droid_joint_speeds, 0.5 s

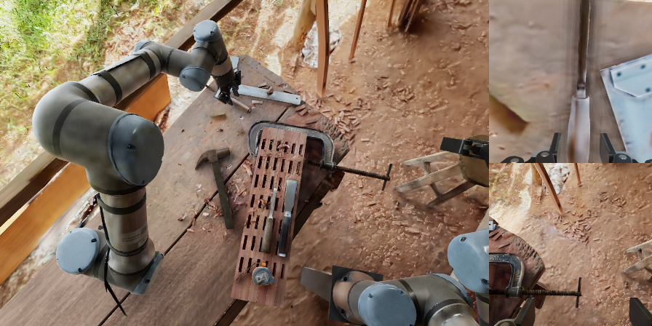R joints -73 -54 -113 -77 82 16, 376 -460 413, 45 0 -89, -1 -100 -1, 87. L joints -98 -124 -91 -59 76 -75, 607 112 35, -10 -23 -97, 92 -39 0, 40. Camera 80 -26 1013, 28 5 -96, 18 -98 0

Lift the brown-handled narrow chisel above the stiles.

[0.00, 0.00, 0.00, 0.00, 0.00, 0.00, 0.00, 0.00, -0.02, 0.00, 0.02, 0.00, 0.00, 0.53]
